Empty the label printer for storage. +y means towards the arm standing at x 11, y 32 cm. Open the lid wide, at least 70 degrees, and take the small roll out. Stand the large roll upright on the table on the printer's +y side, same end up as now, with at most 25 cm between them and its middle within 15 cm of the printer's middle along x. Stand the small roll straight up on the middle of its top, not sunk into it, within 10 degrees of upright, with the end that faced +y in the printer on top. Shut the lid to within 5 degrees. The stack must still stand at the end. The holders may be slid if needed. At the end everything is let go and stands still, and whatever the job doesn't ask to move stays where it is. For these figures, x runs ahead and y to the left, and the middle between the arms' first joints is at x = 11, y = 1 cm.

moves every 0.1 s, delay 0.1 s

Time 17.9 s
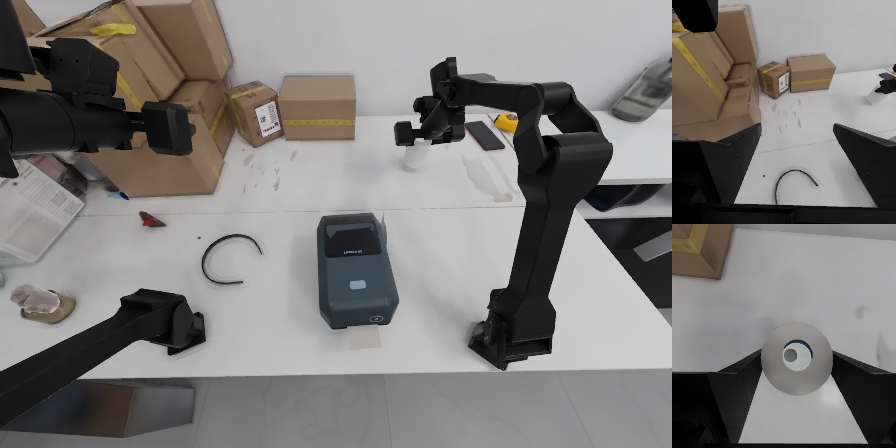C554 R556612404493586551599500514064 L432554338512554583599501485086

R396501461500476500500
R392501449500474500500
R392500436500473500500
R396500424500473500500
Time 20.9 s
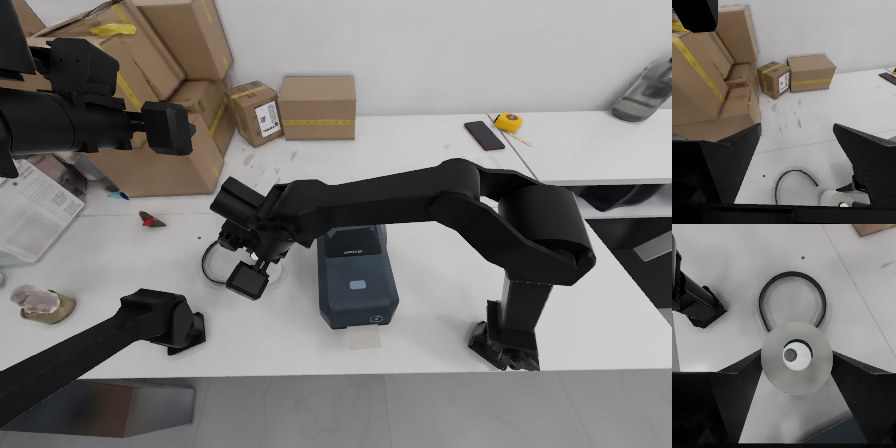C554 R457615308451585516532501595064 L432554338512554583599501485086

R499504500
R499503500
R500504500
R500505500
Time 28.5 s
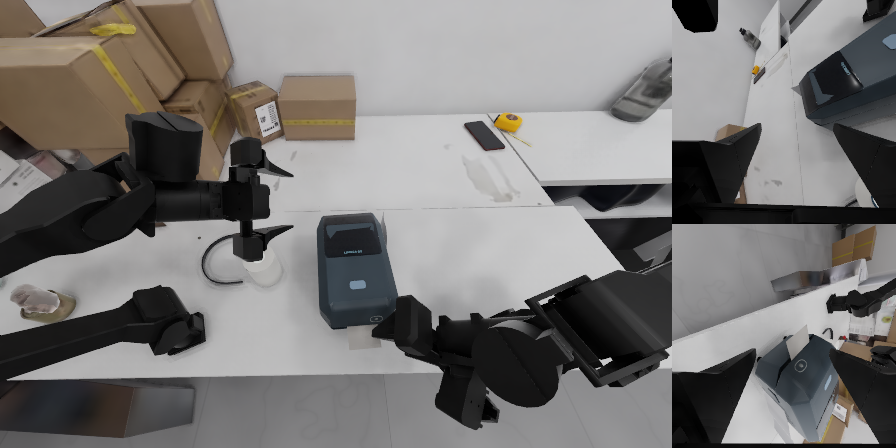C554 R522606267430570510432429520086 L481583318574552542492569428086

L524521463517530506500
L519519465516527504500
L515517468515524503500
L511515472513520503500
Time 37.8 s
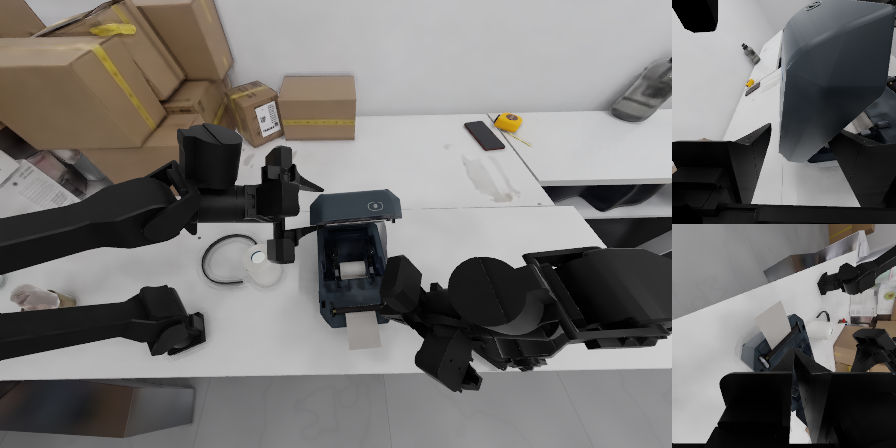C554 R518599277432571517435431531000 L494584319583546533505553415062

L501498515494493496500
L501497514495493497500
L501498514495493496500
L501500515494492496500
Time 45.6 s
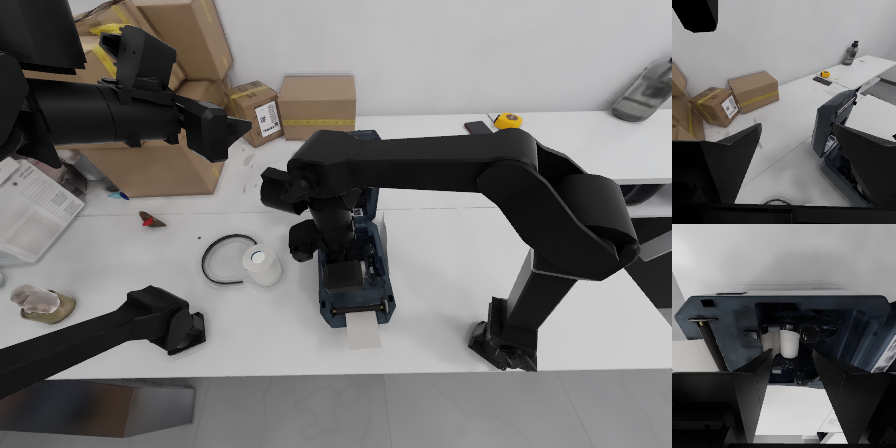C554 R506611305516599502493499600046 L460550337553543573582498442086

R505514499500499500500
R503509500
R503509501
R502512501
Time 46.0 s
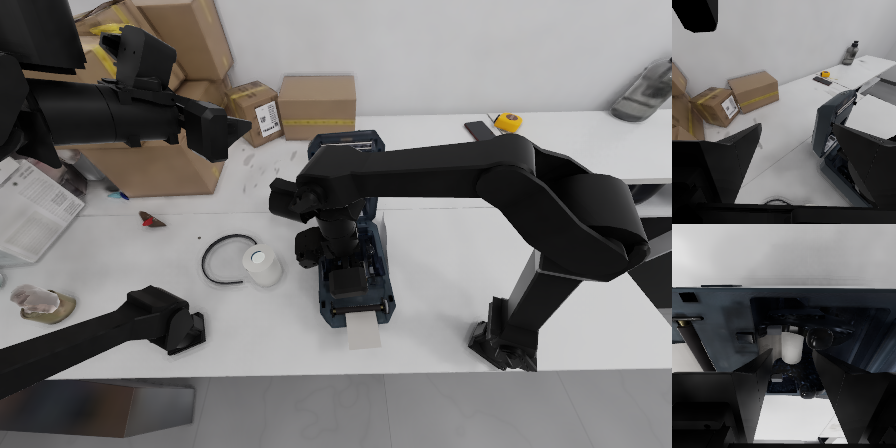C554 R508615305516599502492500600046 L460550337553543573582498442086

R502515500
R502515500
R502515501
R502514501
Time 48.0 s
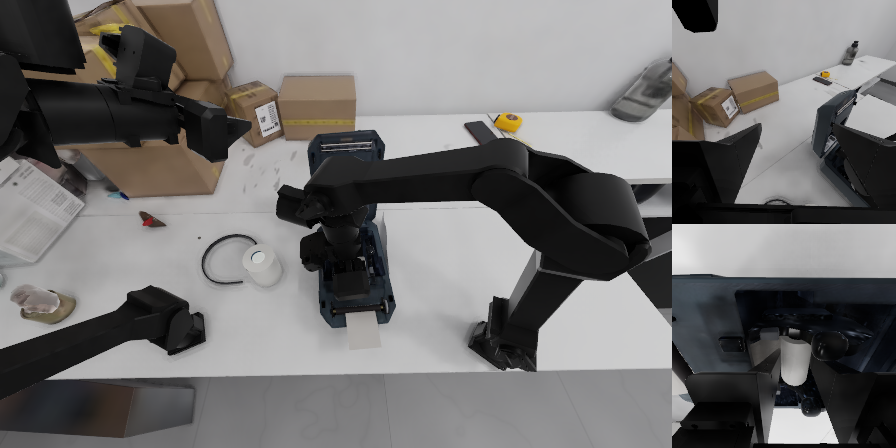C554 R509617305515599502492500600027 L460550337553543573582498442086

R499456499501501503500
R493463500503503509500
R489470501504505514500
R486477501505505516500
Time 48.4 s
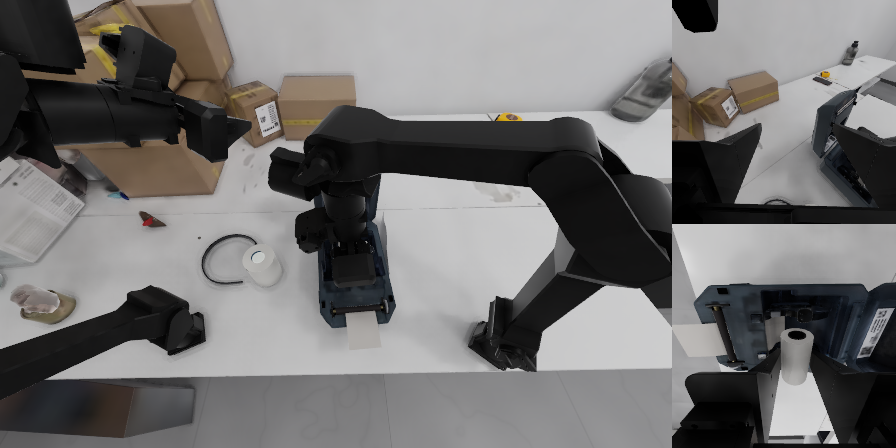C554 R508601305508600504495496600027 L460550337553543573582498442086

R486478501505505516500
R486479500504505517500
R486478500503505517500
R486477500503504517500
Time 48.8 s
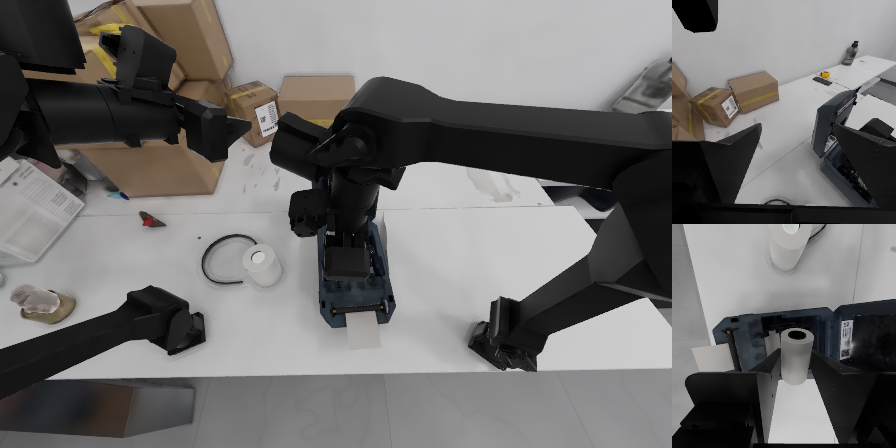C554 R501591306483598511505489599027 L460550337553543573582498442086

R486478500504504517500
R487478500503504517500
R486478500502504517500
R492486501502502510500
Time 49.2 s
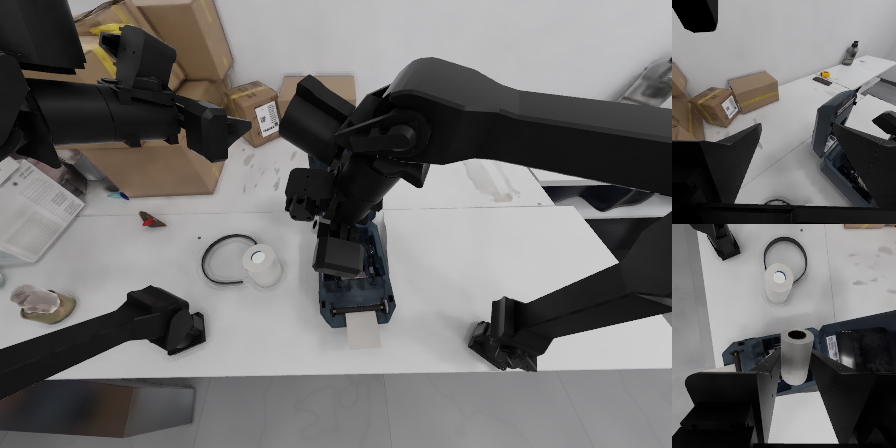C554 R496584306464592517512487598027 L460550337553543573582498442086

R497494500501501504500
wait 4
R499500500
R496502501500500501500
R491504503501500503500
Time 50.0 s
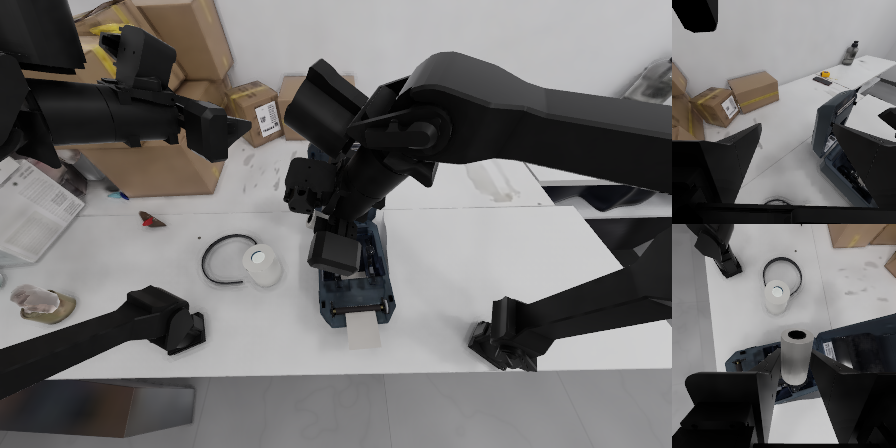C554 R494582306459589518514487598027 L460550337553543573582498442086

R486506505501501504500
R482508506501501505500
R479509506501502506500
R477511506502502507500
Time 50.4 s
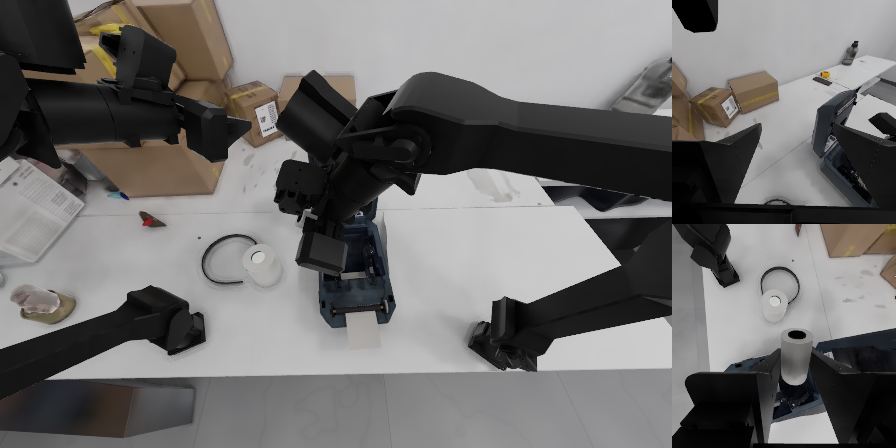C554 R488584308454586520516486598027 L460550337553543573582498442086

R475511507502502509500
R473512508502501510500
R473512507502501511500
R472513506502502511500
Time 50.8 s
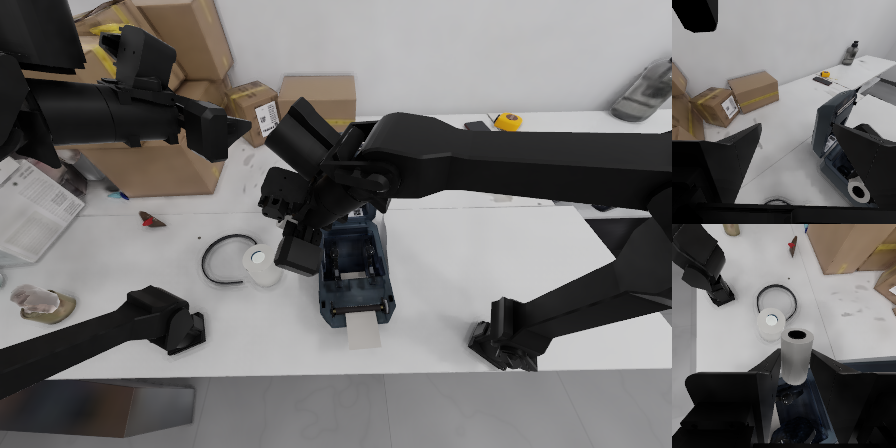C554 R478589311443579524520485597027 L460550337553543573582498442086

R472513505502502512500
R473513505502502512500
R475511504502501513500
R477511503502501513500
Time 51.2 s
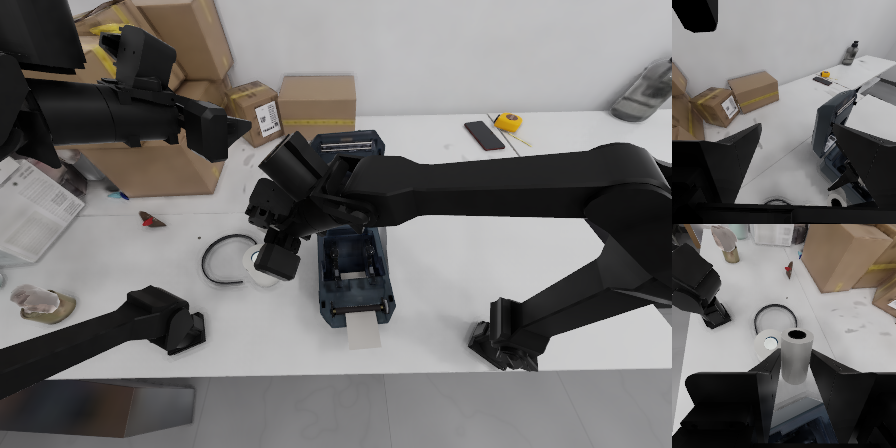C554 R466595313430566528525486596027 L460550337553543573582498442086

R479511501501501513500
R482510500501501513500
R484508499501501513500
R486507498501501513500
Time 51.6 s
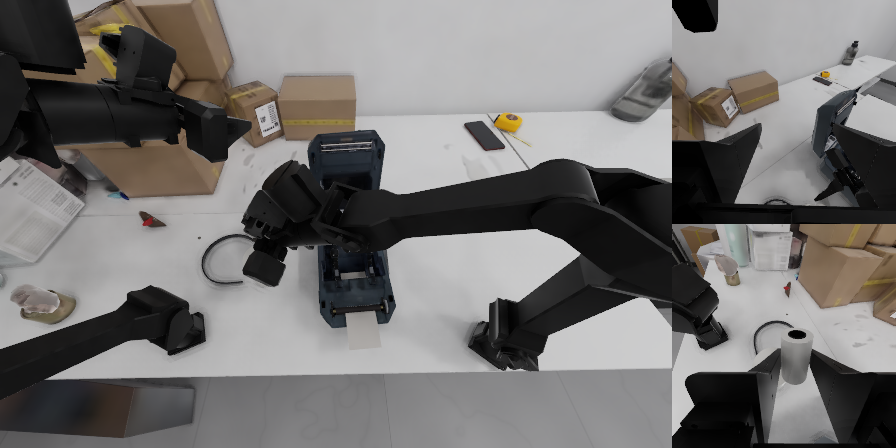C554 R459598313421553530528489595027 L460550337553543573582498442086

R489506497501501513500
R492505496500501513500
R495503496500501512500
R496502496500500511500
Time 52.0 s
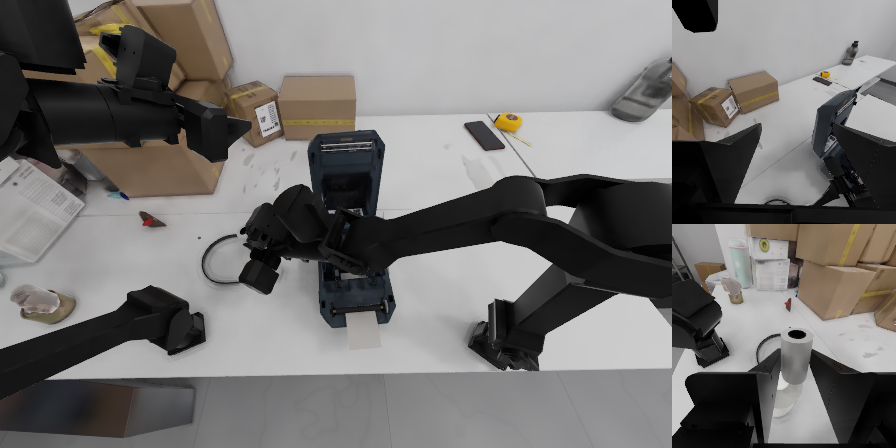C554 R455600312413538531531493595027 L460550337553543573582498442086

R498500495500500511500
R500500495500500510500
R502501495500500509500
R502500496500499508500
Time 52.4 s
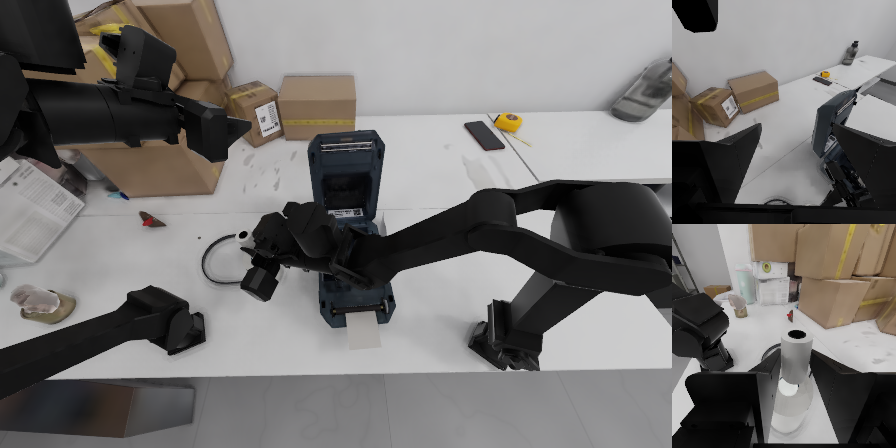C554 R454600310408525531532497595027 L460550337553543573582498442086

R502499497500500506500
R502498497500500505500
R502500497500500504500
R501500498
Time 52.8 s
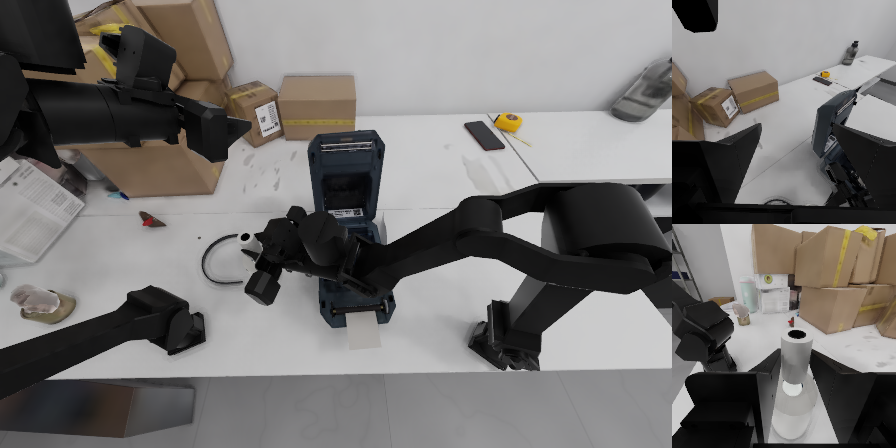C554 R455600309407517531532499595027 L460550337553543573582498442086

hold
hold
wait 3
R500502500
R500504501
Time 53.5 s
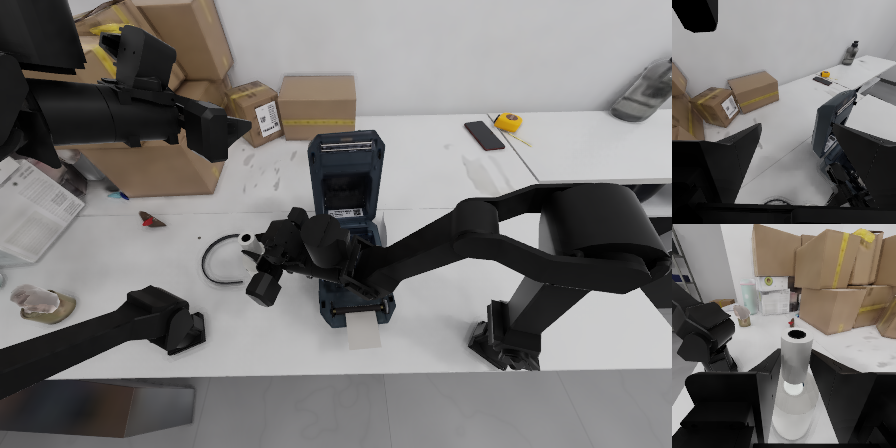C554 R455600308406516531532500595027 L460550337553543573582498442086

R500505501
R500505501
R500505500
R500505500
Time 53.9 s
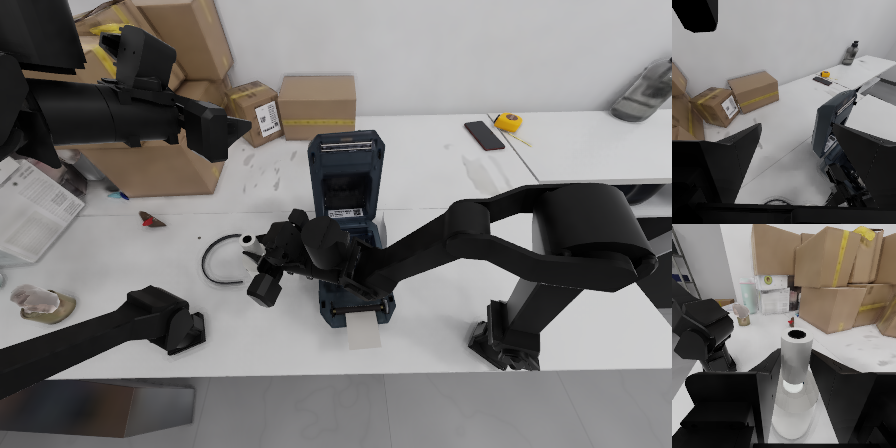C554 R455602309406516532532500595027 L460550337553543573582498442086

R500504500
R500503500
R500503499
R500505500
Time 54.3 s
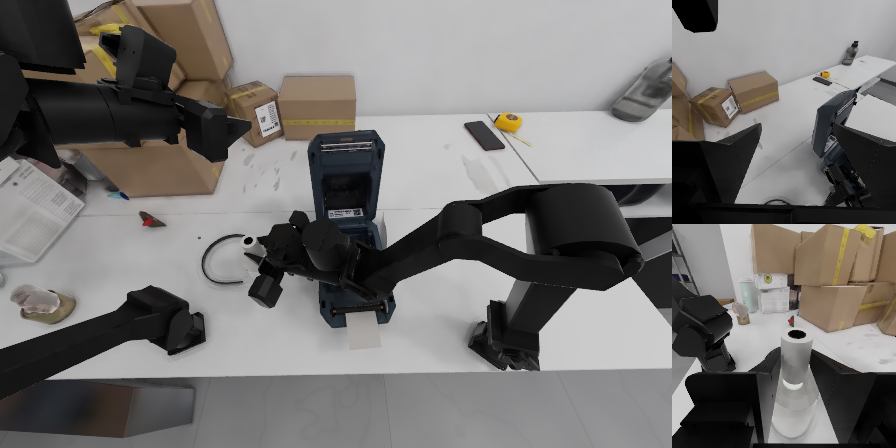C554 R455603309406516532532500595027 L460550337553543573582498442086

R500502500
R500503500
R500503500
R500503500
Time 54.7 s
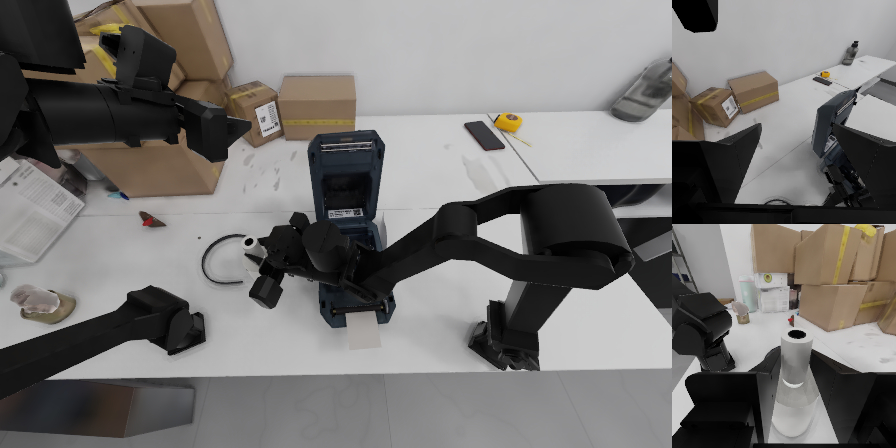C554 R455604309406516532532500595027 L460550337553543573582498442086

R500504500
R500504500
R500503500
R500503500
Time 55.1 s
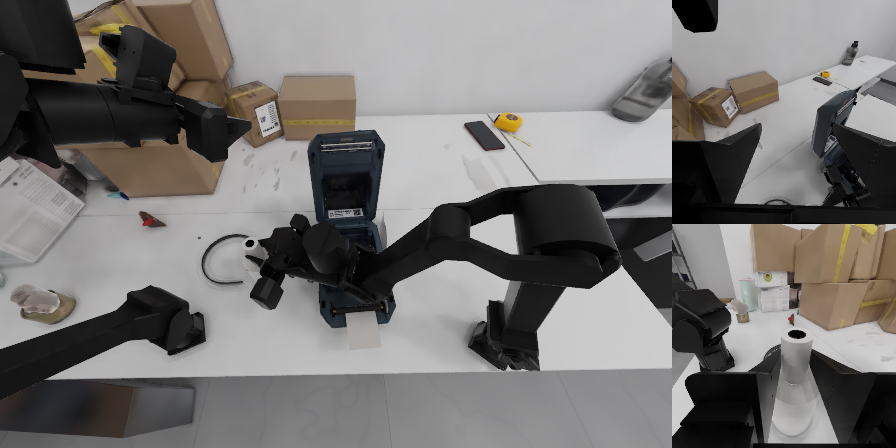C554 R455606309407516532532500595027 L460550337553543573582498442086

R500504500
R500502500
R500503500
R500504499
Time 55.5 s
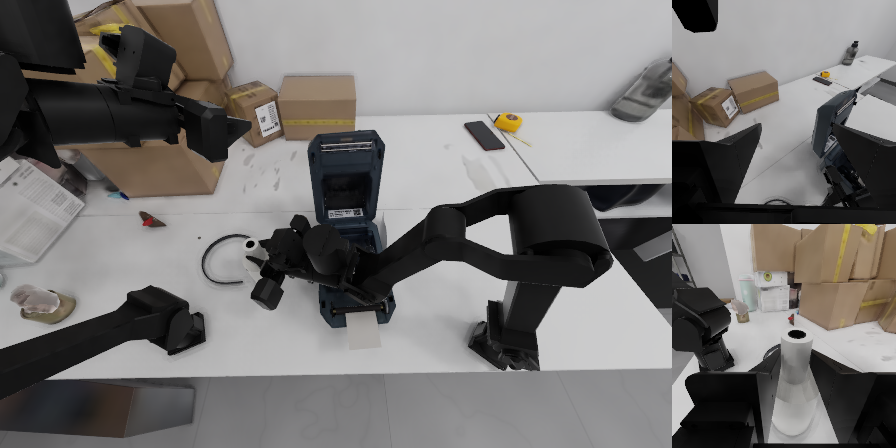C554 R455606309406515532532500595027 L460550337553543573582498442086

R500500500
R500500500
hold
hold
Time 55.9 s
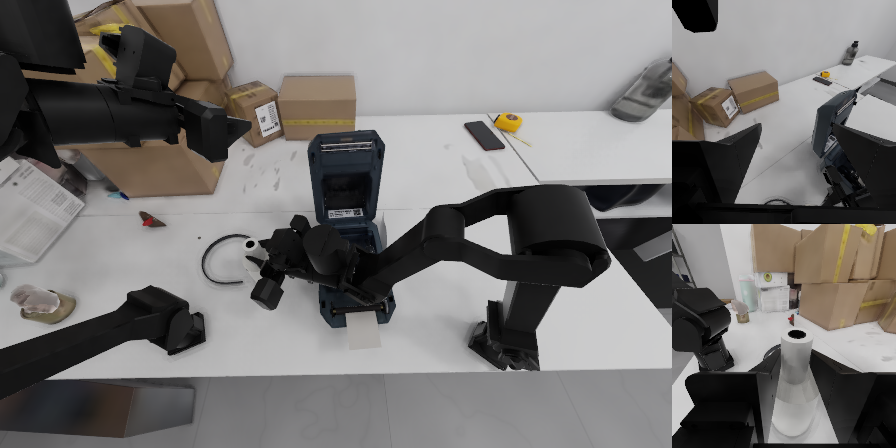C554 R454606309406515532532500595027 L460550337553543573582498442086

hold
R500501500500500500533
R500501500500500500533
R500502499500500500522
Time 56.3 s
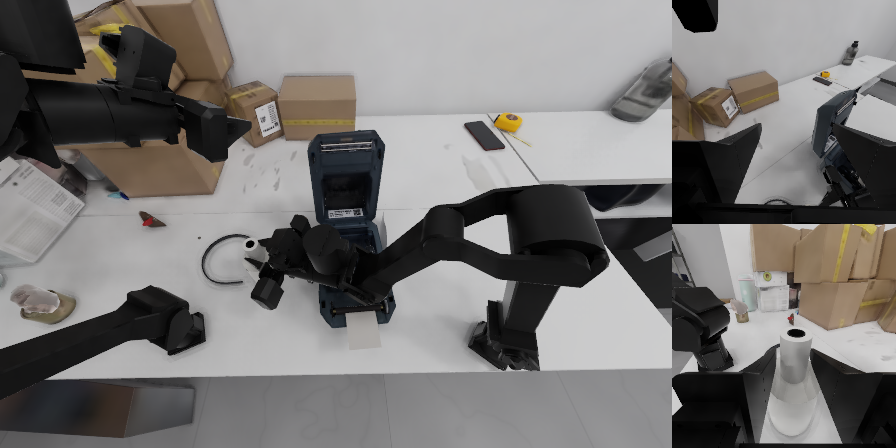C554 R455607309407516532532500595049 L460550337553543573582498442086

hold
hold
hold
hold
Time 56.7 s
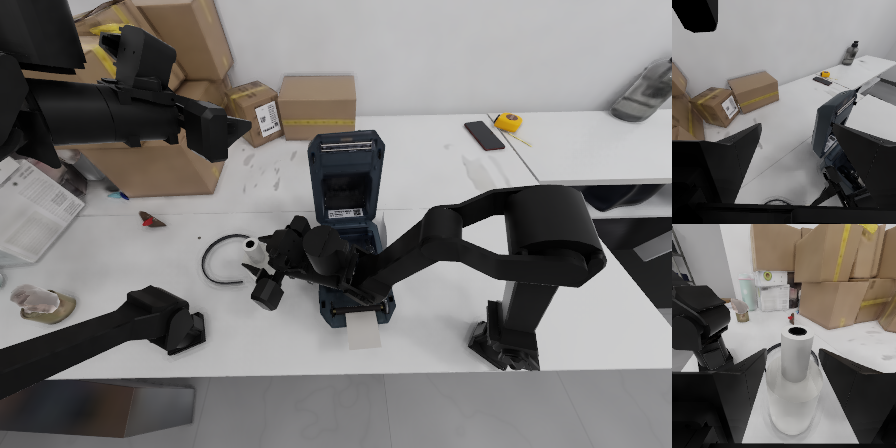C554 R454607309406515532532500595060 L460550337553543573582498442086

R508494498
R515489496500500499500
R529478491499500498500
R539469487499500497500
R544466485
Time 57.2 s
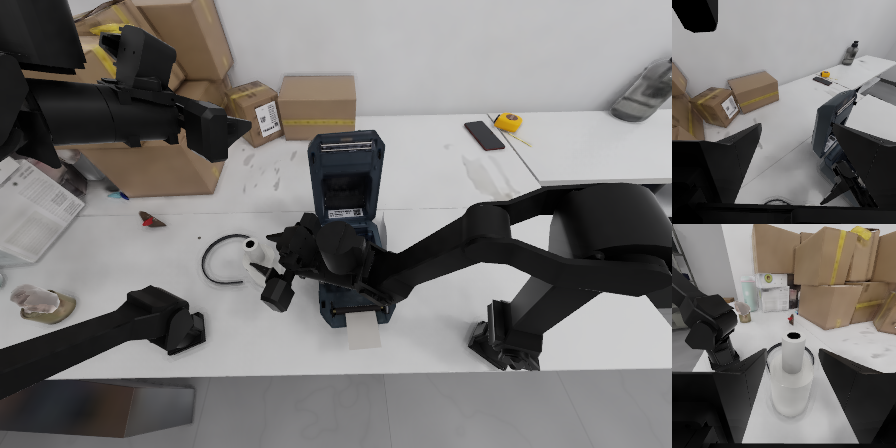C554 R463601306407517532532500595060 L460550337553543573582498442086

R545466486499500497500
R545465485499499497500
R545466485499499497500
R545466485499500497500
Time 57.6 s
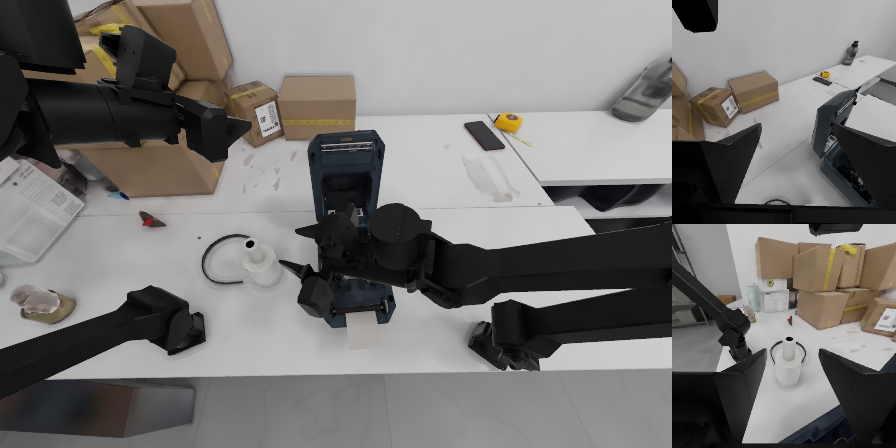C554 R483585299407522531531500595060 L460550337553543573582498442086

R545465486499500497500
R545465485499500497500
R545464485499500497500
R546465485499500497500
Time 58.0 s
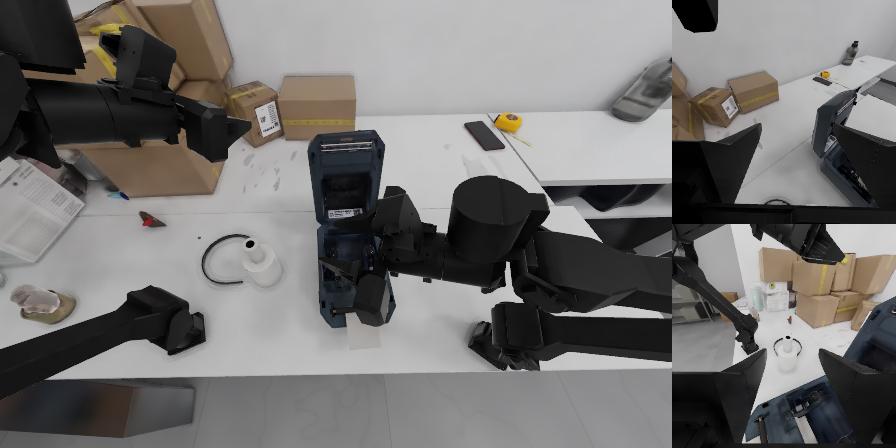C554 R498572294408526530531500595060 L460550337553543573582498442086

R546465485499499497500
R545465485499499497500
R545466485499500497500
R527480491
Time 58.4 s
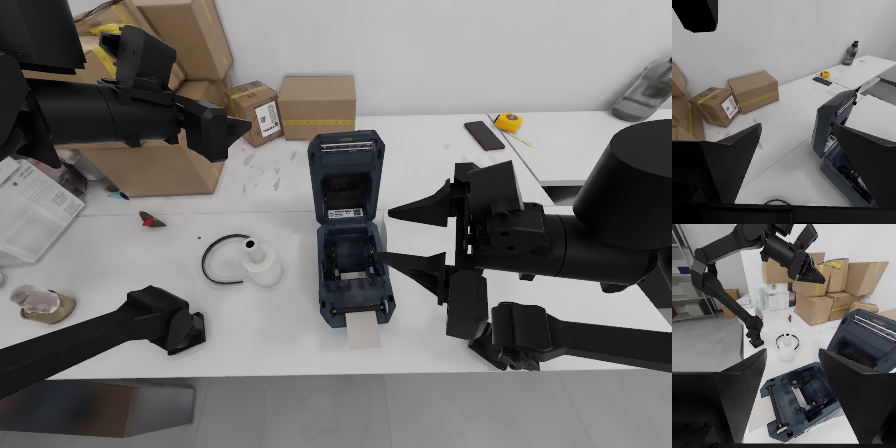C554 R516558288409531529531500595060 L460550337553543573582498442086

R510493497
hold
hold
hold
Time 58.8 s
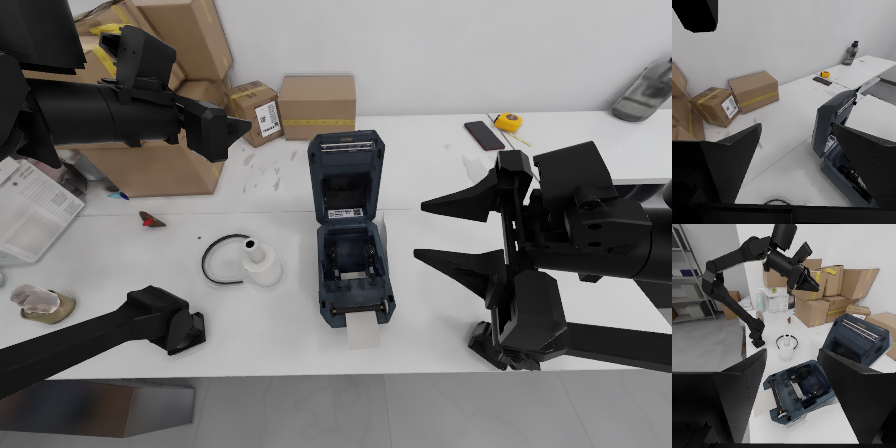C554 R522553286409529530531500595060 L460550337553543573582498442086

hold
L503503501500501501500
L512510504501505501500
L523522508501509501500
L532533509502512502500
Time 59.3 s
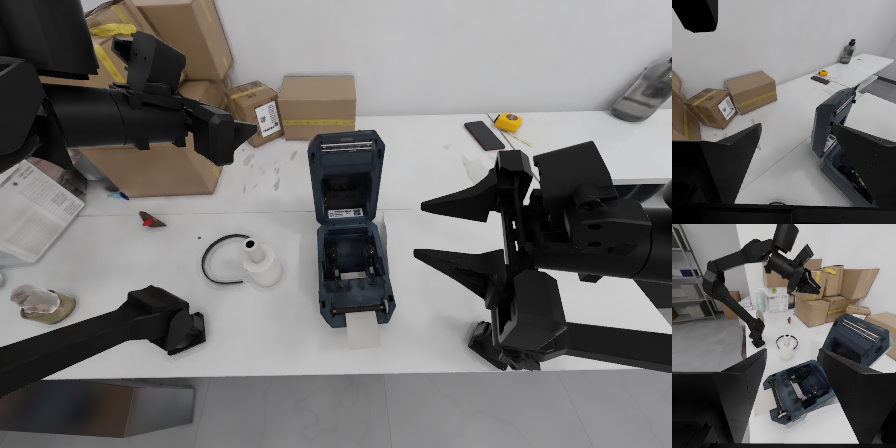C554 R522553286409529530531500595060 L464554339557543570578499437086

L537540506503515502500
L538544501504516502500
L535544495504515502500
L530540490503514501500
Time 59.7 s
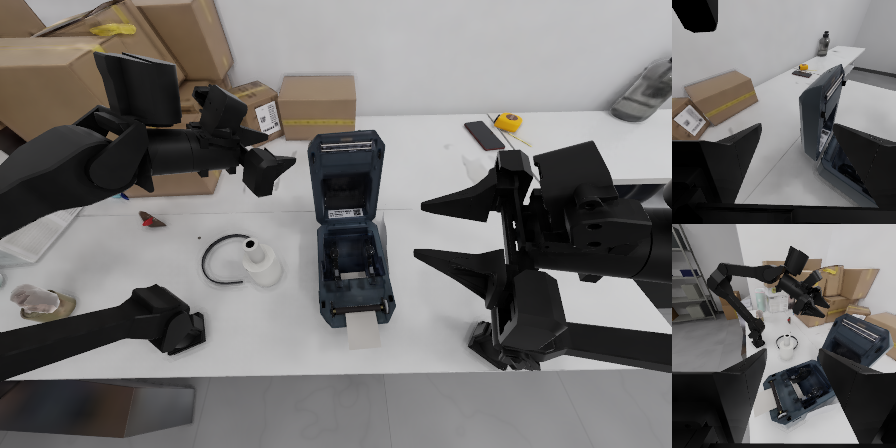C554 R522553286409529530531500595060 L477569339568542560565504424086

L522533490502511501500
L514520493502507501500
L505509497
hold
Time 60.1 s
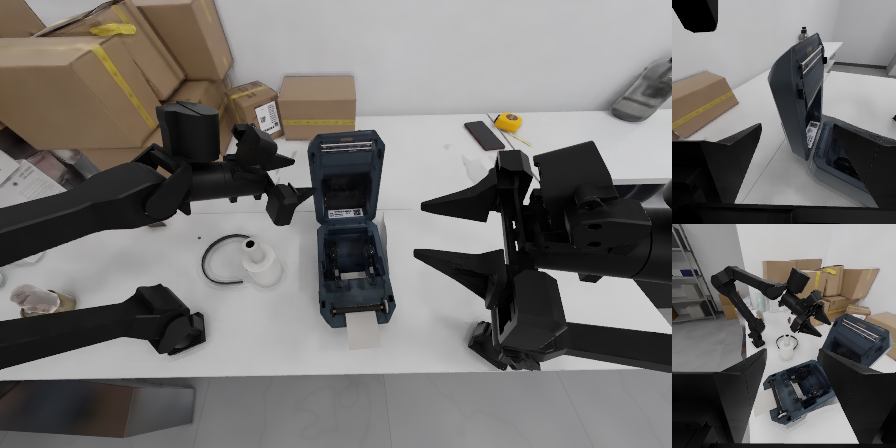C554 R522553286409529530531500595060 L485580335575541551553507416086

hold
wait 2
L505502503
L509505507
L512505508
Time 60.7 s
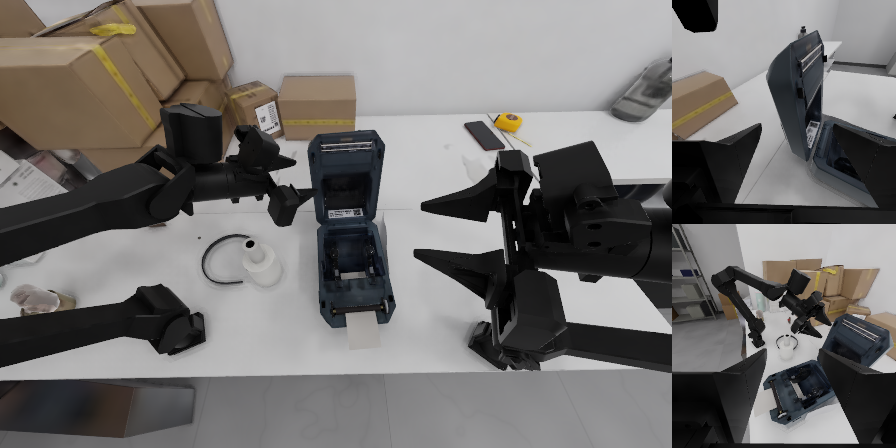C554 R522553286409529530531500595060 L486581336575541551553507416086

L511504508
L511505507
L512505507
L512505507501501500500
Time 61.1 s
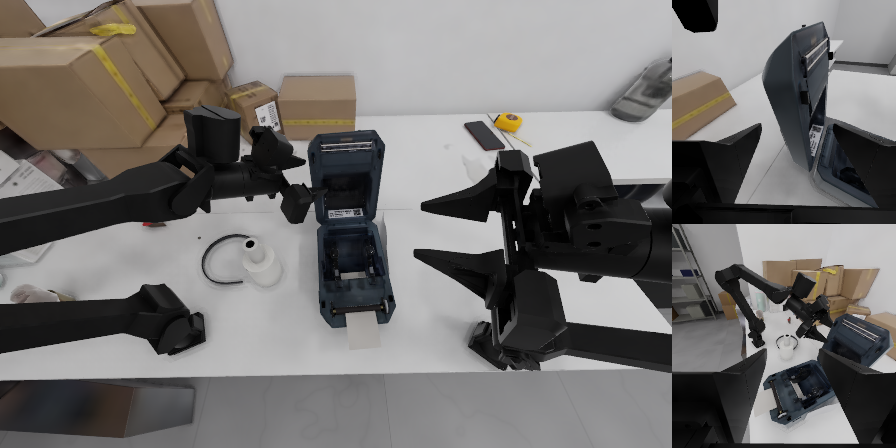C554 R522553286409529530531500595060 L490583339575541551553508416086

L512505507
L512505507501501501500
L513504507
L509503506501500500500
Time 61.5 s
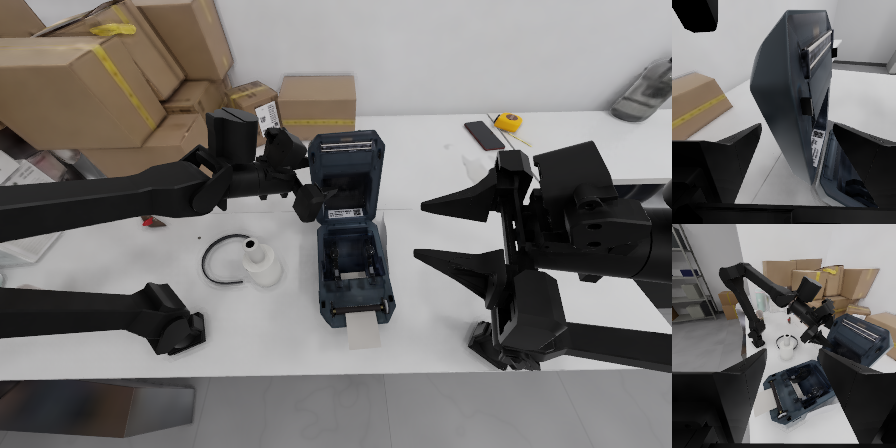C554 R522553286409529530531500595060 L495585342576541550552508415086

L503500497505503503485
L500496489508506506485
L499496486508508507500
L500497484507509506500
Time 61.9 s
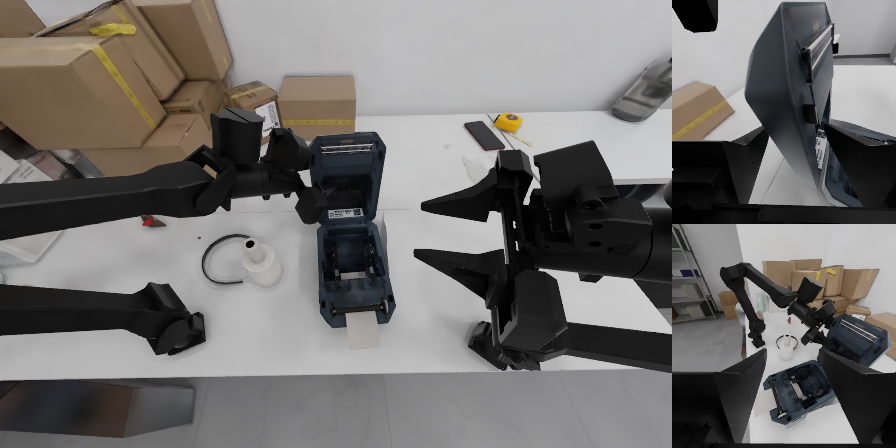C554 R522553286409529530531500595060 L496585340576542550548517414070

L499497485508508506494
L500497484508508506500
L500498490505505504500
L499499489504506503500
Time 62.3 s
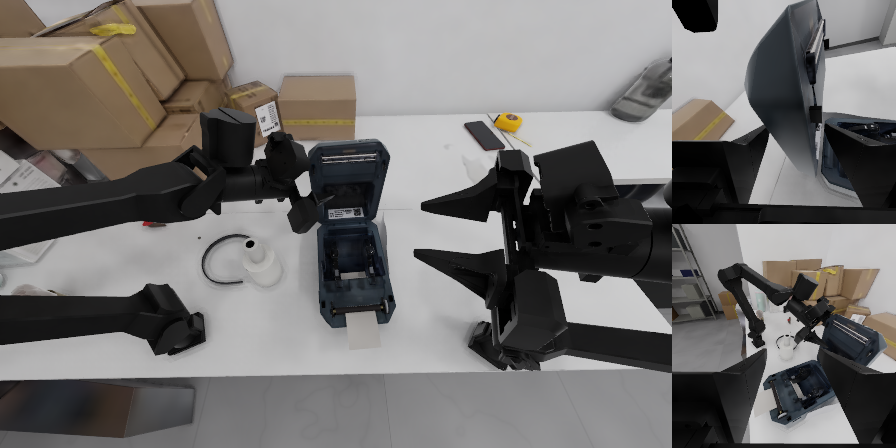C554 R522553286409529530531500595060 L495584335578543547537530412067

L499498487505507504500
L499499483506508505500
L500499487505506504500
L500501488505507504495
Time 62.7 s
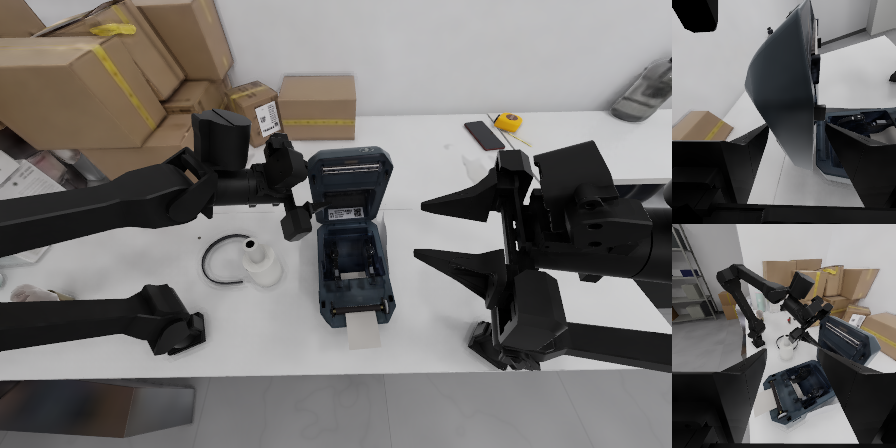C554 R522553286409529530531500595060 L495583330579544542527538411068

L499501486506507504495
L499501484506508504500
L499501487505507503500
L500501488505506503500
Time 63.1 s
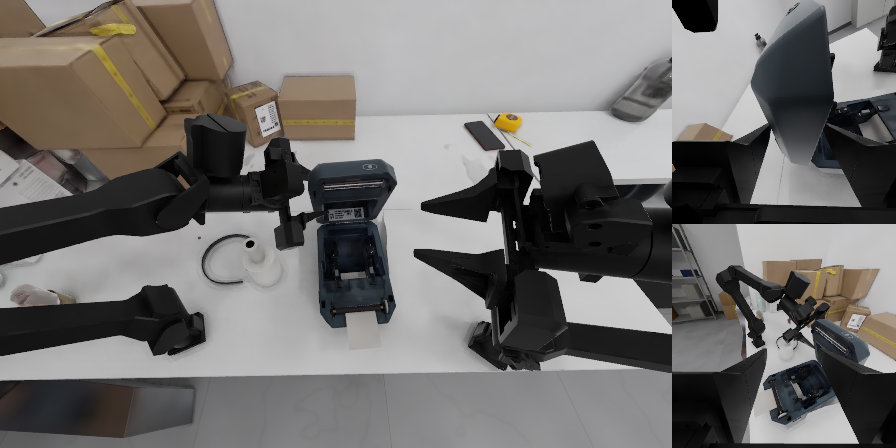C554 R522553286409529530531500595060 L494583324581545537515545412063

L500502486507507504500
L501502484507508504500
L500502488505506503500
L501503489505506503500
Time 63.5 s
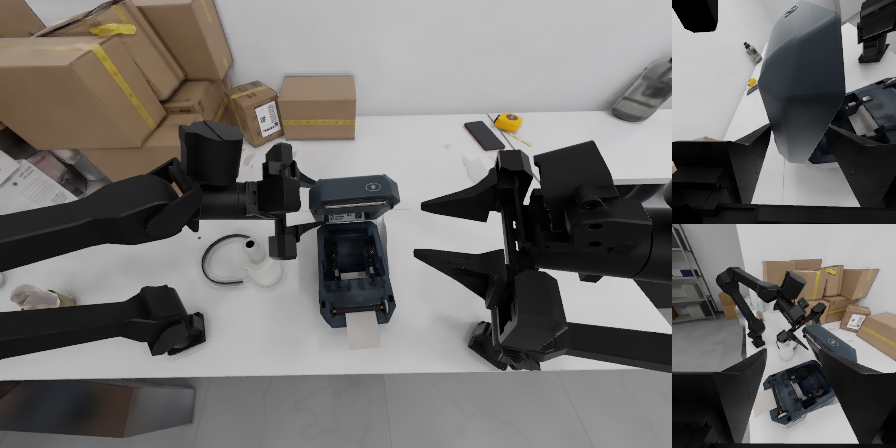C554 R522553286409529530531500595060 L494584319583546533504554416062

L503505487507507503500
L504507486507508504500
L503505489506507503500
L503505490506507503508
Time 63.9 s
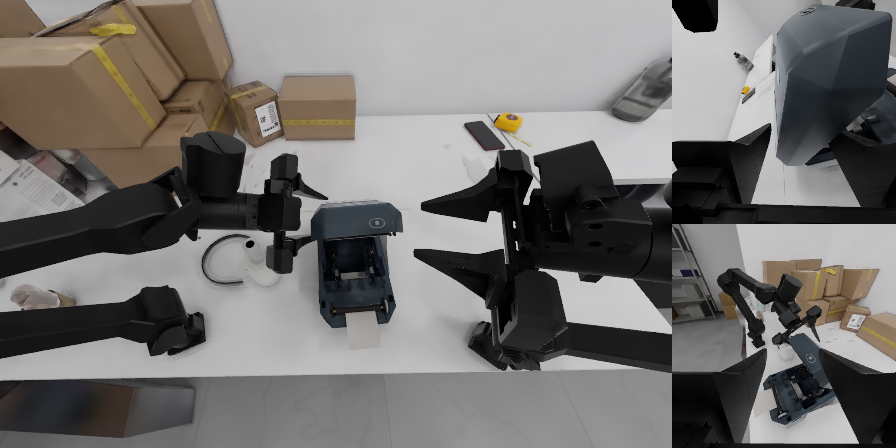C554 R522553286409529530531500595060 L495586313584547528492561421062

L503507490507507503508
L504509488508508503500
L503506492506506502500
L503505492506506502505
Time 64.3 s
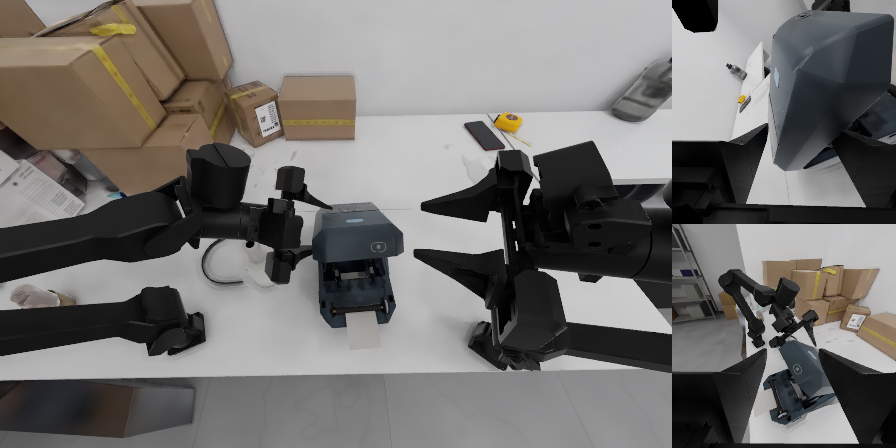C554 R522553286409529530531500595060 L496589310585548524483567427069

L503506491507507502505
L503509488509508503500
L502506493506505502500
L503506493506506502500
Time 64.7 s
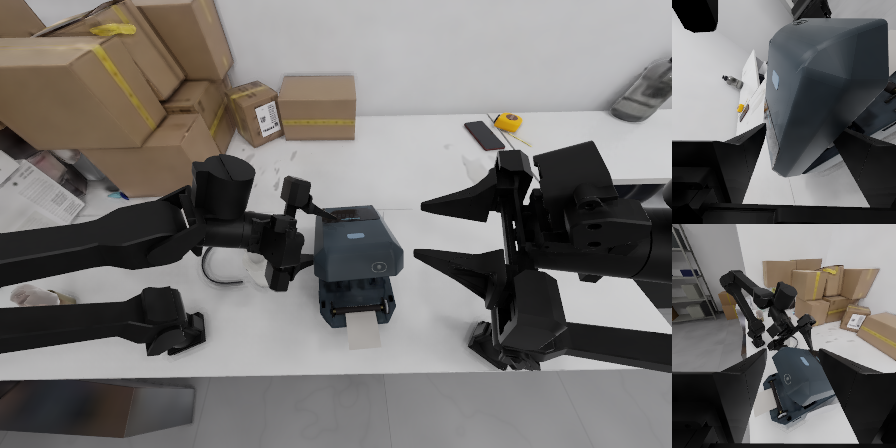C554 R522553286409529530531500595060 L497593306585549520473573438075

L504507492508507502500
L504510490509509503500
L503510491510509503508
L503509490511509502508
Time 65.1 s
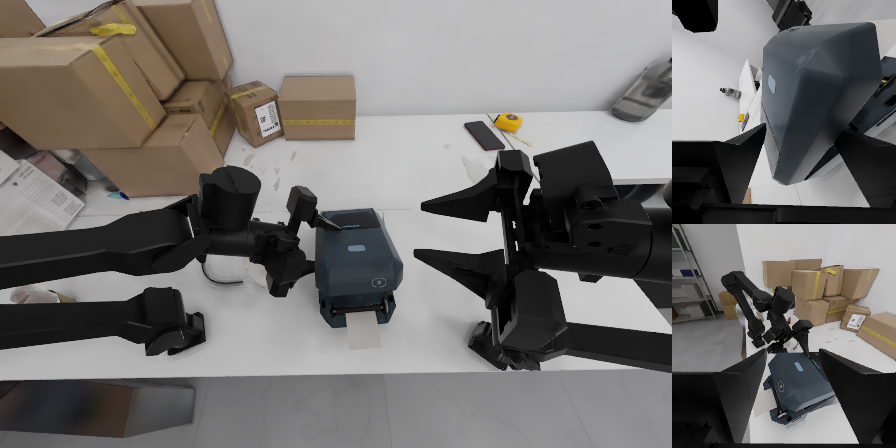C554 R522553286409529530531500595060 L497596303585549517465578447076

L502508492510508502500
L502508492510508502500
L501509491511509502505
L500508492510508502500
